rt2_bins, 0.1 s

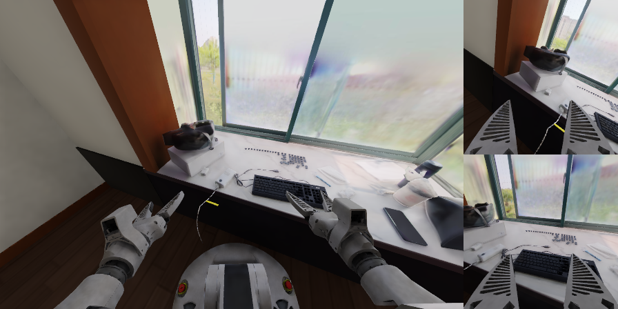R 345 -267 236, 94 -2 -34, -2 -100 1, 119. L 342 267 219, 93 2 -37, 14 -94 31, 119. Base. Head 0 39. Camera 46 23 662, 79 -2 -61, -2 -100 0

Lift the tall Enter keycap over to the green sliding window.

0 128 128 128 128 128 128 2 128 128 128 128 128 128 3 131 127 130 128 128
